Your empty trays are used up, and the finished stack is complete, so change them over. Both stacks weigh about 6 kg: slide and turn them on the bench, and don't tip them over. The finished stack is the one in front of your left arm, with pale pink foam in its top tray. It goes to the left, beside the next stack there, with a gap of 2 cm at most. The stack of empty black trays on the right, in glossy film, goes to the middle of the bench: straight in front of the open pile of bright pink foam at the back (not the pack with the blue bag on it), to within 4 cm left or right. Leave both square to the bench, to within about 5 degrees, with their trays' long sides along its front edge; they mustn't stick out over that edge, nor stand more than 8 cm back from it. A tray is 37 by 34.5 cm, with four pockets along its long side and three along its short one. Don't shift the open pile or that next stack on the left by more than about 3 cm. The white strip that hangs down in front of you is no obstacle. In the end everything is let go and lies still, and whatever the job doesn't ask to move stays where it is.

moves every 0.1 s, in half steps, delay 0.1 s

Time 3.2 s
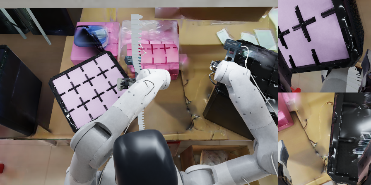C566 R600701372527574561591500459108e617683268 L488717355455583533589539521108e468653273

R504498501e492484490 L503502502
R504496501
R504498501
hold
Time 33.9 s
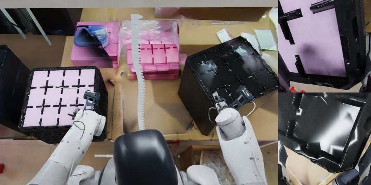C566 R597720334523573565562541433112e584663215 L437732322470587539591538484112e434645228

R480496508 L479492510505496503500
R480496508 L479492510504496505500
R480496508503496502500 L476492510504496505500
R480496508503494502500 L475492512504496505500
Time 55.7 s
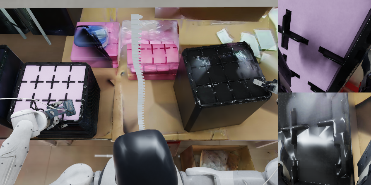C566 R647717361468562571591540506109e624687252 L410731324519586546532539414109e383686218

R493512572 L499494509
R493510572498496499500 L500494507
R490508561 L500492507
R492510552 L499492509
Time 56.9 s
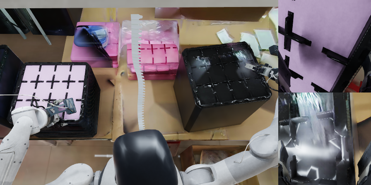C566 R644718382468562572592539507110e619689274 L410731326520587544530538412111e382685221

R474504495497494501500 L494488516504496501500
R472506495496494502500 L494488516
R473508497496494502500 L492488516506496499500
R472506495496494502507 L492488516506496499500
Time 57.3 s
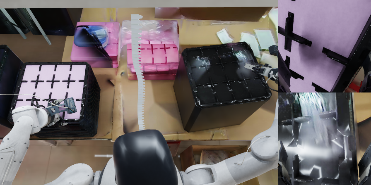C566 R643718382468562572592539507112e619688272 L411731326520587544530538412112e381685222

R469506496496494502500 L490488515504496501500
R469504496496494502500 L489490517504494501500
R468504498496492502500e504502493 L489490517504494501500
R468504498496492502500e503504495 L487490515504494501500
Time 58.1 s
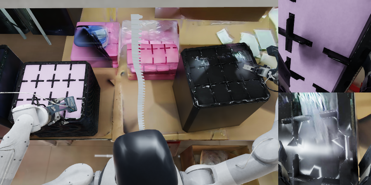C566 R641718380468565570592538506113e620687270 L412731328521587544530538412112e380685224

R465502498499492504500 L484490516503494502500
R465502498498494503500 L484488516504494501500
R465502498498494503500 L484488516504494501500
R465502498498492503500 L484490516506494502500
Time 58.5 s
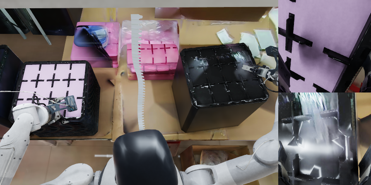C566 R639718379468565569592539506113e620687269 L412731329521587544530537412112e380685225

R465502498498492503500 L484490516505494503500
R465502498498492503500 L483490518505494503500e502492504
R463500497498492503500 L483490518503494502500
R463500497498492503500 L482490517504494501500
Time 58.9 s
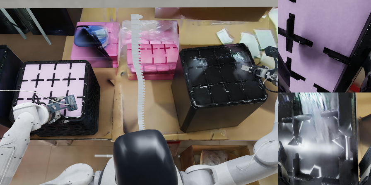C566 R638718379468565569592539506113e620686268 L412731329521587544530537412113e380685225

R463500497498492503500 L482492505504494501500
R465500498498492503500 L483494493505494503500
R464500500498492503500 L486490488505494503500
R464500500498492503500 L497490483
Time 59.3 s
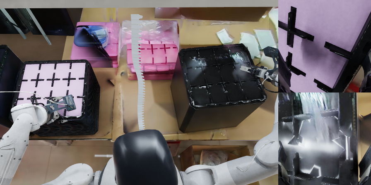C566 R637718378467566568592539507113e620686268 L410730329519586546531539414110e381684223

R462500499498492503500 L501474484
R463500497498492503500 L502458487
R463500497501492503500 L498446496500496500500
R465500498501492503500 L497450501499494497500
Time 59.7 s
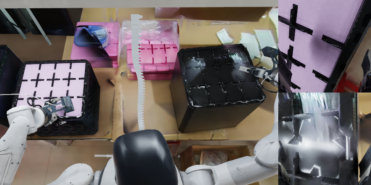C566 R635718378467567567592539507113e619685267 L410724326520586547533539414109e384681220

R467498499499492504500 L498464503
R467498499498492503500 L499472509499488497500
R467498499498492503500 L501476513500482493500
R467498499499492504500 L499480512499484494500e504490508
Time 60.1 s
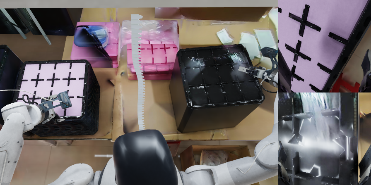C566 R634718377466567566592539507113e619685267 L410716327519586548541537417109e388676220

R468498500499494504500 L497488508499490497500e493504507
R468498500499494504500 L502488508501492496500
R468498500501492503500 L503488509500490493500
R468498500501492503500 L499488512500488493500
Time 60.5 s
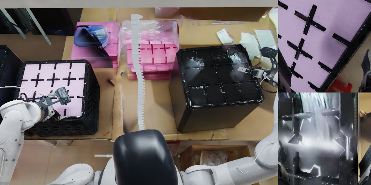C566 R634718377466567566592539507113e619685266 L410714328519585549548535420109e388674221

R468498500499492504500 L499490512499486494500e494502508
R469498499499494504500 L501490510499486494500e492504509
R469498499499494504500 L504490508501494496500
R471498500501492503500 L501494503
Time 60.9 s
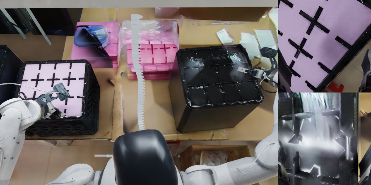C566 R633718377466567566592540507113e619685266 L410713330518585550556533424109e388674222

R473498501501492503500
R473498501501494503500
R474498502501494503500
R473498501501494503500
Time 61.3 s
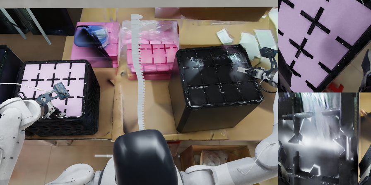C566 R633718377466567566592539507113e619684266 L410713330518585550556533424109e388674222

R473498501501494503500
R473498501501494503500
R473498501499492504500
R473498501499492504500
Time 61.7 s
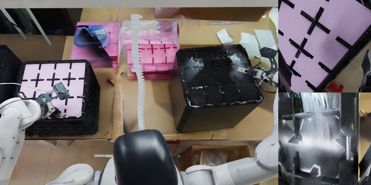C566 R633718377466567566592539507113e619684266 L410712330518585550556533424109e388674222

R474498502501494503500
R474498502501494503500
R473498501501494503500
R473498501501494503500
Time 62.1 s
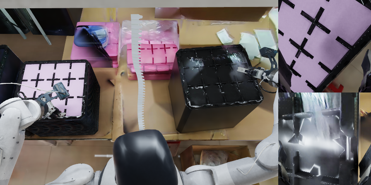C566 R633718377466567566592539507113e619685266 L410712330518585550556533424109e389673222

R473498501499494504500 L510506514501484503500
R470498502499494504500 L518510527499468504500
R468498500499494504500 L527516528498466506500
R467498499501492503500 L526516529497464508500
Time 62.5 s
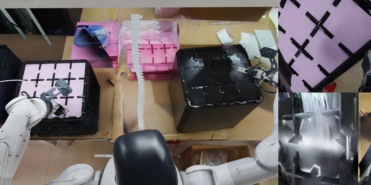C566 R633718377466567566592540507113e619684266 L413713335507585553569534436109e393667225

R467498499501492503500 L529516529497464508500
R467498499499494504500 L527516528497466508500
R467498499499494504500 L526516529497466508500
R465498498499492502500 L525516531497466508500
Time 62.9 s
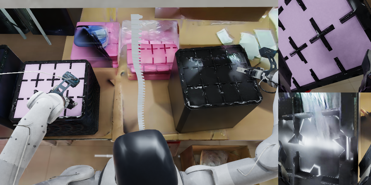C566 R632718376466567565591540507114e619684265 L418716341489585551583536457109e403656233

R465498498499492502500 L527514532499466509500
R464498500499494504500 L527514532499464509500
R464496500499494504500 L523516530498468506500e550474565
R462496499499494504500 L518520527498472506500e541482561
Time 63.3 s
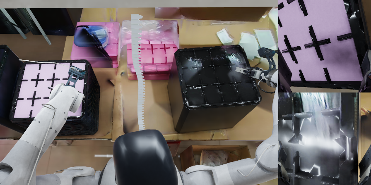C566 R631718376466568565592540506114e619684264 L422718347472584546589540480109e414649245

R462496499501492503500 L514528519498480503500
R462496499501492503500 L510532514498486503500
R465496498501494503500 L502538508499492502500
R465496498499494504500 L497542505
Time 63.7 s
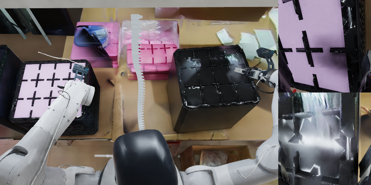C566 R629718376466568565592540506114e619683264 L424723350466584542591541490109e419647253

R463496497499492504500 L494548498
R463496497499492504500 L491550496
R462496499499494504500 L491532496
R462496499501494503500 L488514497
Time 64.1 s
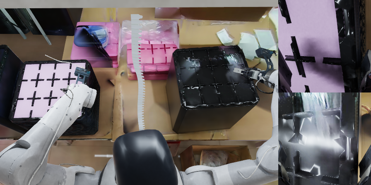C566 R628718375466568564591540506114e619683263 L423732350466584541591541490109e418648256

R462496499501494503500 L488502499
R463496497499492504500 L490502501
R463496497499492504500 L488500499
R463494497499494504500 L488500499
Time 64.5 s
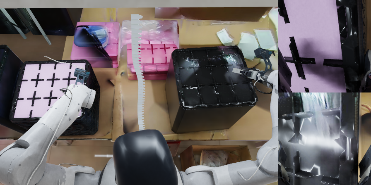C566 R627719375466569564591540506114e619682262 L423732350467585542591541490109e418648256

R461494498501494503500 L486498500
R462494499501492503500 L484496499
R463494497501492503500 L482496498
R465494498499494504500 L481496499
